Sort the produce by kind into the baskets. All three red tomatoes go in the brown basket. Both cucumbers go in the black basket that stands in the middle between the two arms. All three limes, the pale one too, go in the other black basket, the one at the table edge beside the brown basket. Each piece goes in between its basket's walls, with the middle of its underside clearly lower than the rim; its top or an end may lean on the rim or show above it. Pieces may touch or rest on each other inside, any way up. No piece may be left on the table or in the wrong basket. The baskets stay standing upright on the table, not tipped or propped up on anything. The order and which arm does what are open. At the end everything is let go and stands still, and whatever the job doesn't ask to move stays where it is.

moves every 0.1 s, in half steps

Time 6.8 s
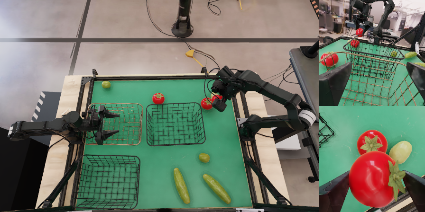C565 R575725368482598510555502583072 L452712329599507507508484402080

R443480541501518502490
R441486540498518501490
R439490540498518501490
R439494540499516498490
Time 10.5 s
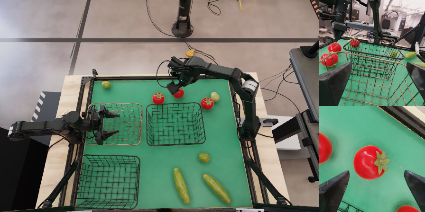C565 R529729389489598513580501559079 L452712329599507507508484402080

R551468487500464504500
R557488485502462504500
R557490485502462506500
R555494486500462506500
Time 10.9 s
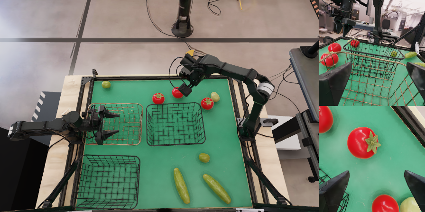C565 R540725386482598510562503578079 L452712329599507507508484402080

R555498486500462504500
R554500484502462504500
R553502482502460506500
R552504479502460506500
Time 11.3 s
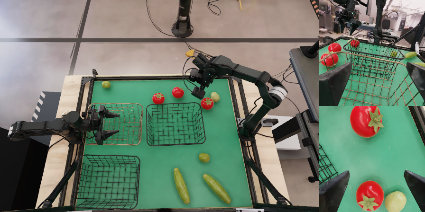C565 R551725383477597504539505592079 L452712329599507507508484402080

R552504479502462504500
R551504477502462504500
R550504475502462504500
R531502485502476504500
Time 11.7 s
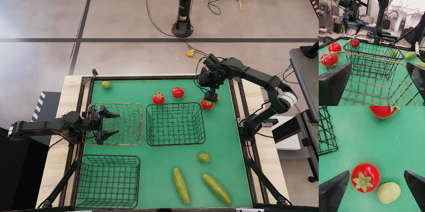C565 R560726379474597499514505599079 L452712329599507507508484402080

R525502487501480502500
R526502485501478502500
R530502483501476502500
R518500490501486502500
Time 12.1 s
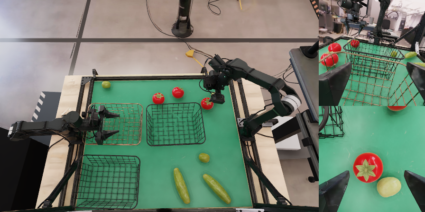C565 R565726376474596495500505600079 L452712329599507507508484402080

R514500492501490502500
R513500490501488502500
R515502489500488500500
R512500493500490500500
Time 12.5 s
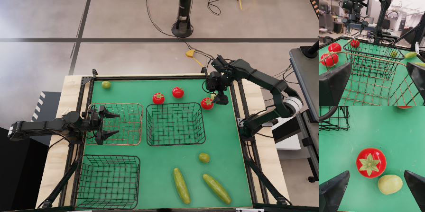C565 R568727374474596493492505600079 L452712329599507507508484402080

R510500494500492500500
R509500496500492500500
R508500494500492500500
R508502494501494502500
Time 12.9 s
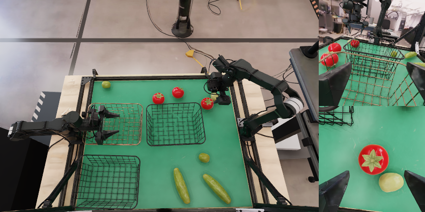C565 R570727373474596492487505599079 L452712329599507507508484402080

R507500495
R503500497
hold
hold
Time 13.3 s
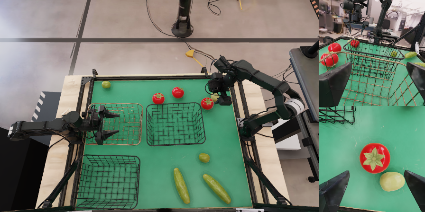C565 R570727373473596492486504599079 L452712329599507507508484402080

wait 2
R493524499500498500500
R486550497
R483562496
R484556498499500498500
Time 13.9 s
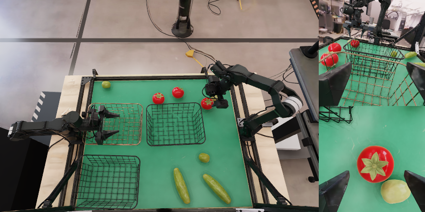C565 R568736372473596492485504599079 L452712329599507507508484402080

R488544496
R490536498
R493528499
R493522499
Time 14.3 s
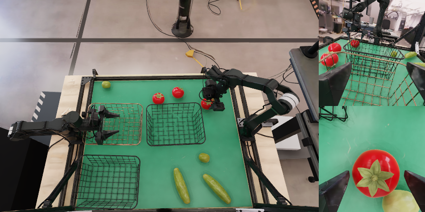C565 R566742372474596491485505599079 L452712329599507507508484402080

R497516497
R497514499
R498508501500500500469
R500504500500500500469
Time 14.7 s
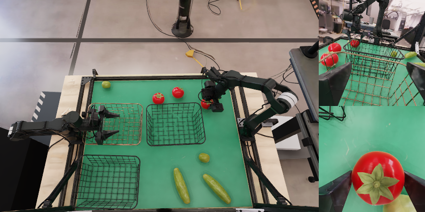C565 R565745372474596491485505599068 L452712329599507507508484402080

R500502500500500500480
R500502500500500500482
R502500499499500498483
R502500499499500498484
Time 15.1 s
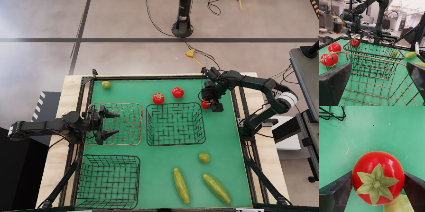C565 R565745372474596491485505599064 L452712329599507507508484402080

hold
R505482502
R510462504
R504444509501502502490
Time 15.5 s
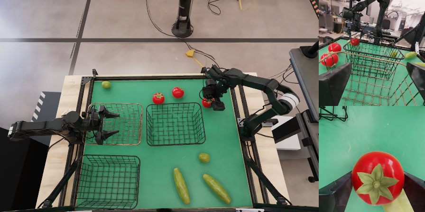C565 R566741372474596491485505599064 L452712329599507507508484402080

R495438515500504504490
R494460511
R497486503
hold
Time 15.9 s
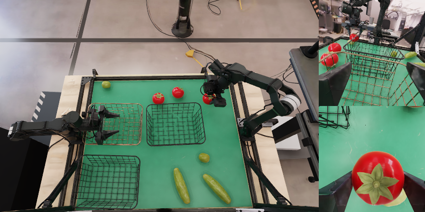C565 R566733374472596491486505599064 L452712329599507507508484402080

hold
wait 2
R475490513500508504490
R449480523499516509490
R434474529498520512490
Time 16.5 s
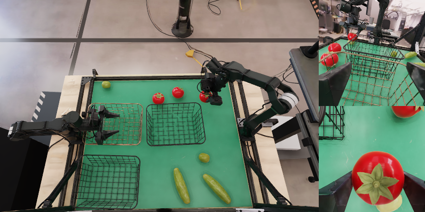C565 R561732376470595493491505600064 L452712329599507507508484402080

R433476528498518512490
R432476524498518510490
R432478519498518510490
R432478518498518510490
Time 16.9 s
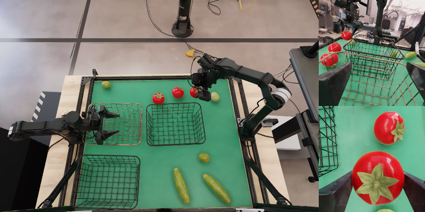C565 R546727381461592497506506600064 L452712329599507507508484402080

R431480516498518510490
R428480515498518510490
R429484512498516510490
R428486515497516508490
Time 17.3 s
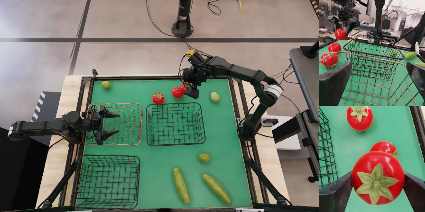C565 R532724384455590500517508598064 L452712329599507507508484402080

R429488516496516506490
R429492516496516506490
R429496516496516506490
R427500517496516506490
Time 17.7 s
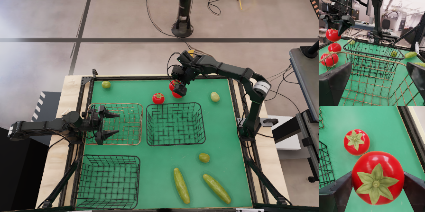C565 R517723388452588503527512595064 L452712329599507507508484402080

R427502517496516506490
R429506516495516504490
R429506516497516503490
R430510518498518505490
